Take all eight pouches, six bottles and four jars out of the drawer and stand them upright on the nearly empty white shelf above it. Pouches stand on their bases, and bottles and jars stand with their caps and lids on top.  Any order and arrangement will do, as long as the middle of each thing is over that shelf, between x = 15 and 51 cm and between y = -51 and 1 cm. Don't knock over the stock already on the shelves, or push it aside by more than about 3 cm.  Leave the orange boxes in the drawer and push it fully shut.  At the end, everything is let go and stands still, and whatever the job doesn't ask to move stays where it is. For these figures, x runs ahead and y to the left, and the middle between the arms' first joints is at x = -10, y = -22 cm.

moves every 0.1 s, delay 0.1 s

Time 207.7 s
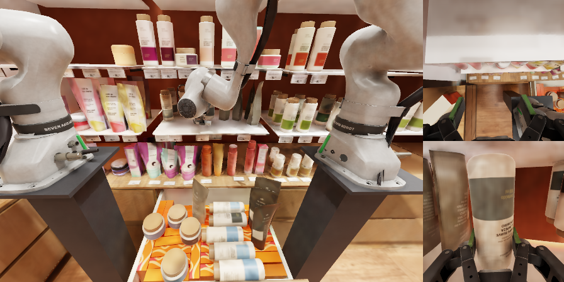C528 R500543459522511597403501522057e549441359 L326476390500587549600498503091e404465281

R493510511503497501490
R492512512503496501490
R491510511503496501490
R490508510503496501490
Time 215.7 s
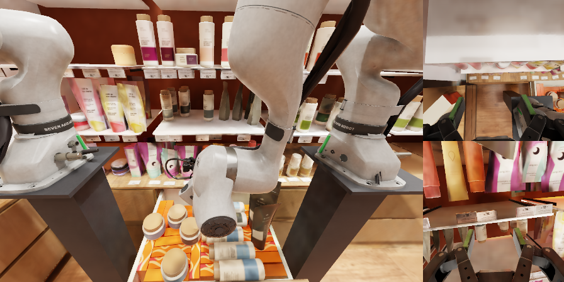C528 R491586377483518597402495483068e546463323 L326476390500587549600498503091e404465281

R503526479500486502500
R505527479500486502500
R506528477500486502500
R507532474499485502500
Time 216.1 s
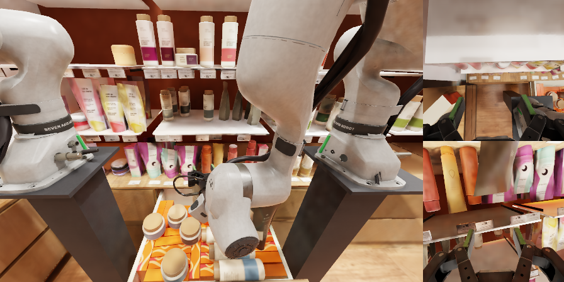C528 R493595370473520594404494473068e547468319 L326476390500587549600498503091e404465281

R505526478500487502500
R506527477500486503500e510522477
R506529475500485503500
R507532471499484503500
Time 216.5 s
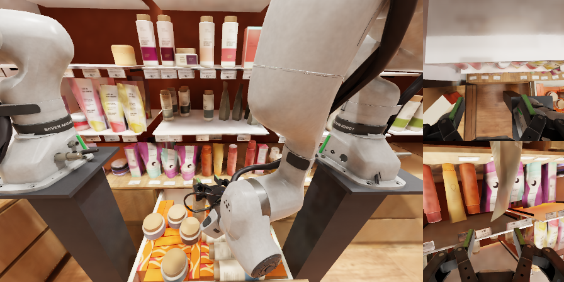C528 R497604363463521591407492464068e549474314 L326476390500587549600498503091e404465281

R505526476500486503500
R506526476500486503500
R504525478499486502500
R504524480499487502500
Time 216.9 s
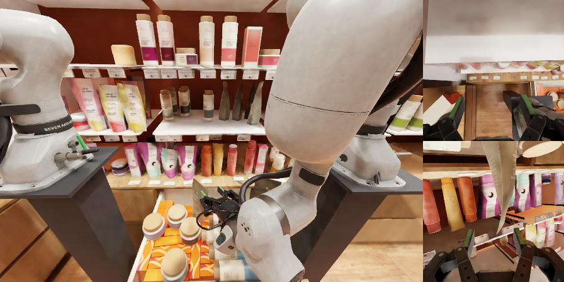C528 R501612356454521586411490455068e551480309 L326476390500587549600498503091e404465281

R503521482499488502500
R502518484500489502500
R500513488500490502500
R496511492499489502500
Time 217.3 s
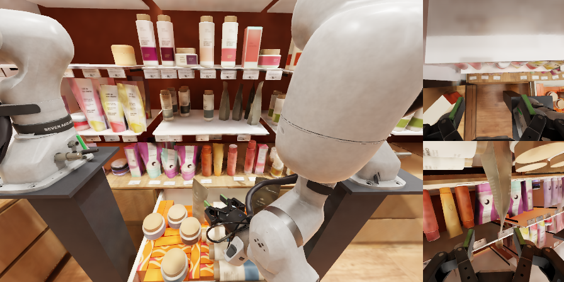C528 R503618352447522582415488449068e553484306 L326476390500587549600498503091e404465281

R493509496499489502500
R492509499499488502500
R492509501499488502500
R492509502499488502500
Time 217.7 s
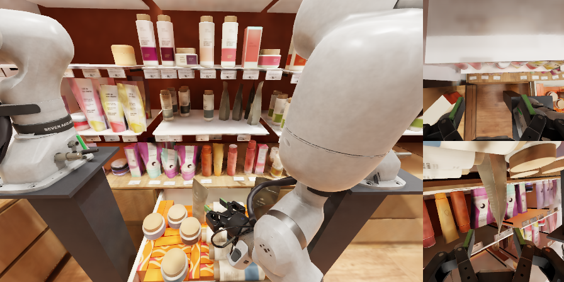C528 R502621351442523578419486443068e554487305 L326476390500587549600498503091e404465281

R493508502499487502500
R494505500500489502500
R496501500500491501500
R497499499500493501500
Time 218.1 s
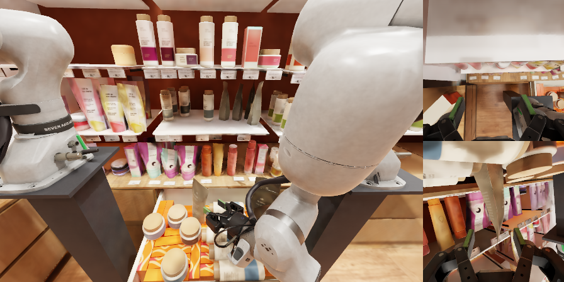C528 R501624351437523574423485439068e554489305 L326476390500587549600498503091e404465281

R496497498500494501500
R496497499500494501500
R496497499500494501500
R498497501501496500500
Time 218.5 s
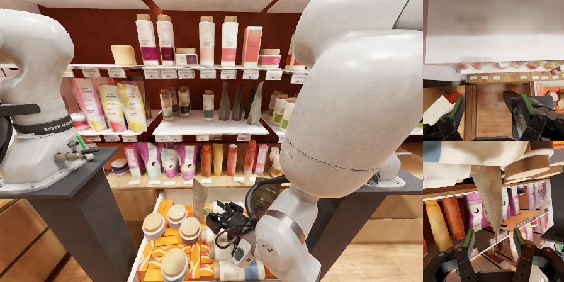C528 R500624351435523572424484436068e555490304 L326476390500587549600498503091e404465281

R501497501
R501498500
hold
hold
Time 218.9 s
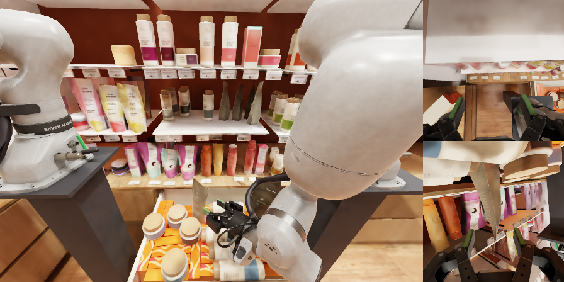C528 R500623351433522571426485434068e556490303 L326476390500587549600498503091e404465281

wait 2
R492500508
R485500516
R480500522
R480501523
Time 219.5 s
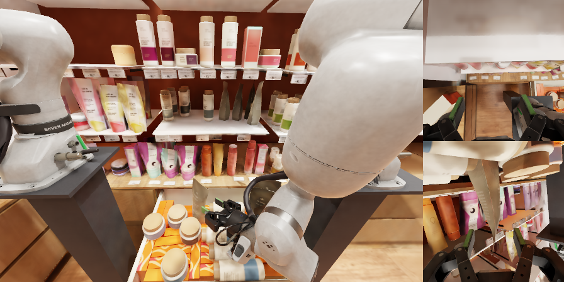C528 R497623354432521570427485434068e555490304 L326476390500587549600498503091e404465281

R483502521499503500500
R489503513
R490504508
R490504505
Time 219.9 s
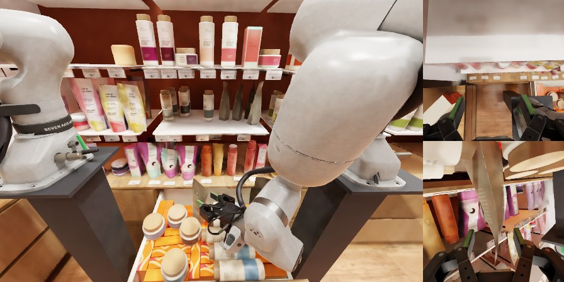C528 R494622360433522571426485435068e553489306 L326476390500587549600498503091e404465281

R490504505
R489504507
R489504507
R489505508
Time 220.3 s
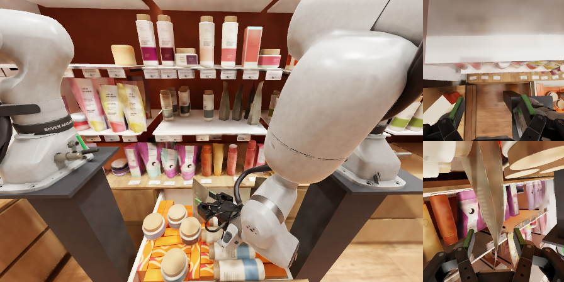C528 R492622361433522571426485435068e552489307 L326476390500587549600498503091e404465281

R490505507
R493505505
R494506502
R496506500
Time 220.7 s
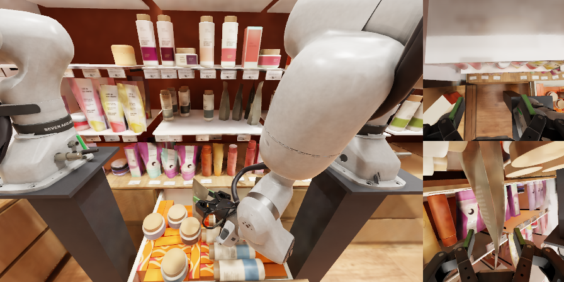C528 R490622363433522571425485435068e551489308 L326476390500587549600498503091e404465281

R496506499
R496506500
R496506500
R497506500
R498505501
R499504500
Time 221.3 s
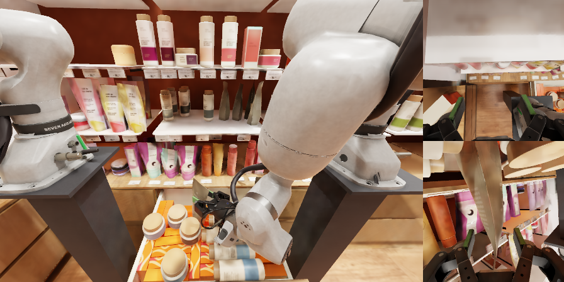C528 R489623363434522572425484436068e551490309 L326476390501587549600498503091e404465281

R500502500
R501501499
hold
R501498499
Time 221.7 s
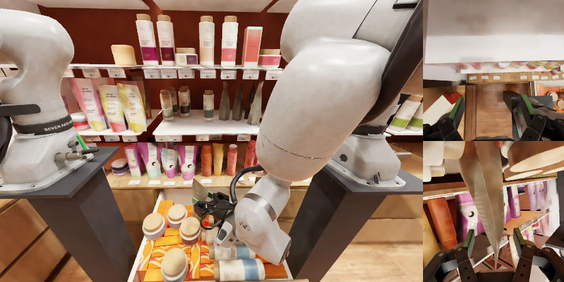C528 R489624363434522572425484436068e551491309 L326476390501587549600498503091e404465281

R500498499
R500497500
R500497500
R500497500
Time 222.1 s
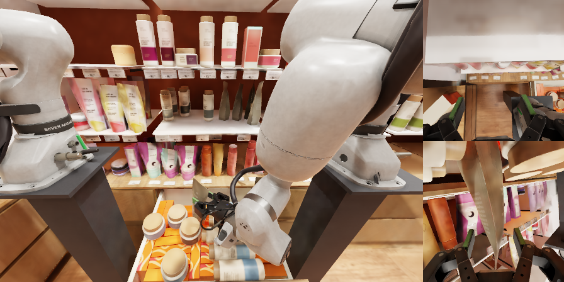C528 R489624363434522572425484436068e551491309 L326476390501587549600498503091e404465281

R500497500
R500497500
R500497500
R500497500
R500498500
R500498500
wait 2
R500499499500500500460
R501499499500500500460
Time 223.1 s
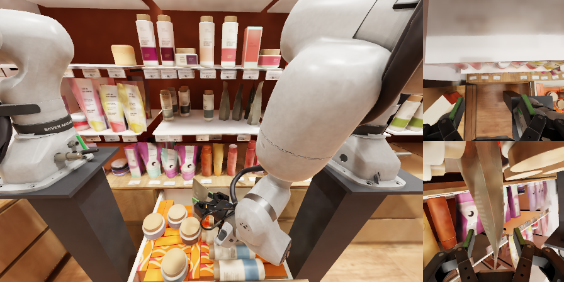C528 R489624363434522572425485436068e551491309 L326476390501587549600498503091e404465281

R501499499500500500460
R500499500500501500460
R500499500500501500463
R500499500500501500472
